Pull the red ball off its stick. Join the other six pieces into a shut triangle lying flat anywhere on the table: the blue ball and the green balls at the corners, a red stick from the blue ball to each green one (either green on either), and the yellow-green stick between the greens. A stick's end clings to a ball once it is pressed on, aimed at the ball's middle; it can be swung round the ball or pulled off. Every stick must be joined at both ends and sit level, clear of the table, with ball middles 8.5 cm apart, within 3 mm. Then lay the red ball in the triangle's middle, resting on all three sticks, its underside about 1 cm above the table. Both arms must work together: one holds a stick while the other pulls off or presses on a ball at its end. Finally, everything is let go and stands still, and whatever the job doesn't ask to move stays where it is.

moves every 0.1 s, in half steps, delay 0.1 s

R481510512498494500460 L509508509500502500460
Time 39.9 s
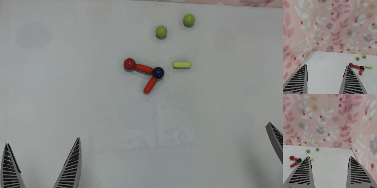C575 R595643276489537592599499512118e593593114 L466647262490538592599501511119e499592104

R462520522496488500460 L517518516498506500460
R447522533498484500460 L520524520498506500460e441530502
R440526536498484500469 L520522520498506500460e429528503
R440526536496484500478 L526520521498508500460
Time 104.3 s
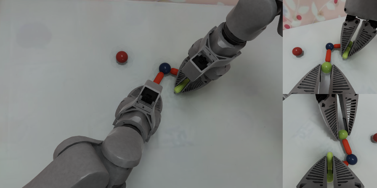C575 R546696306478595480434501575016e615576266 L524695301527578557590500457033e434614208

R503498506500508502490 L536498500509500495490
R505498507500508500490 L538498500509500495490e519524488
R505500507500508500490 L536498502507502495490
R504500504 L526500499
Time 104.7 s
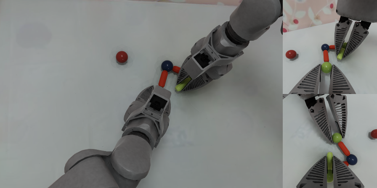C575 R546695307476595481438500578016e616575265 L531695301529574561590501456033e436617206

R504500502 L518500502504500498490
R504500502500504500490 L516502504
R504500502 L516502502502500498490
R502500502500504500490 L512500505
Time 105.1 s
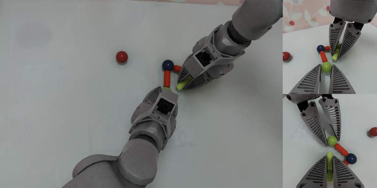C575 R547695308476595482439500579016e617575265 L535695301531572563590500456033e438619205

L506500505
R502500500 L506500505502500498490
R502500500500504500490 L508500505
R502500502 L510502503502500498490
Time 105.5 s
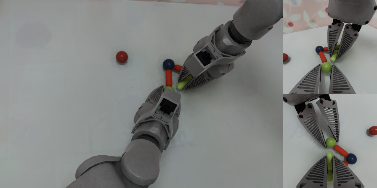C575 R547695308476595482441500580016e617575265 L537695301531571563590500456033e438620205

L508502503
L504502502
hold
hold
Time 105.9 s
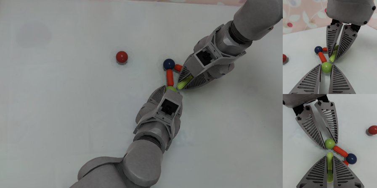C575 R547695308475595482441500581016e618575265 L538695302532570564590500456033e439620205

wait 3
R502496500 L504502504
R500492500 L507502507
R500492500 L505500509
R498496498 L505498509
R498498496 L507498509
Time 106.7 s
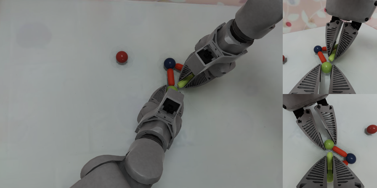C575 R548695309475595483442500581016e618575265 L539696302532570564590499456033e440621206

R498498496 L509496509
R498498496 L505496507
R497498494 L502496504
R497498494 L500498504
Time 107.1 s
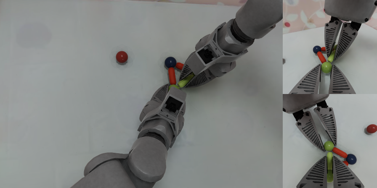C575 R548695309475595483442500582016e618575265 L540696303532570564590499456033e441622207

R496500496 L500498504
hold
hold
hold
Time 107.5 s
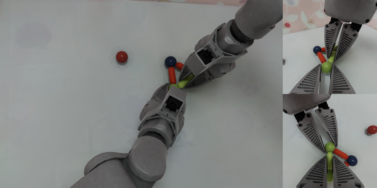C575 R548694309475595483442500581016e618574265 L540695304532570564590500456033e441622207

hold
hold
L502500500
L504500502
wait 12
L502500498502502500514
L502500498502502500512
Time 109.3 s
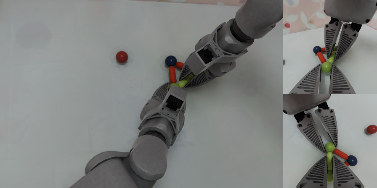C575 R548694309475595483442500581016e618574265 L540695304532570564590500456033e442622208

L502498498500500500511
hold
hold
hold
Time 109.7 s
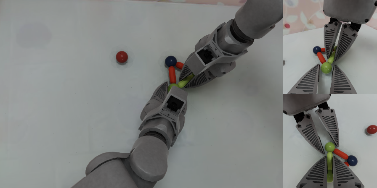C575 R548694309475595483442500581016e618574265 L541696304532570564590501455043e442622208

hold
R500504500
R500506500
R500508502 L491486487
R502508504 L484472474
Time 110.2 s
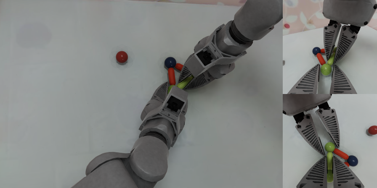C575 R548695308475595482441500581016e618575265 L541694304532569565589500455043e441621208

R501504506500502500514 L470468483494508503500
R501502506500500500511 L456464502487516507500
R502500504500500500509 L446468539487522511513
L450480557487524513513
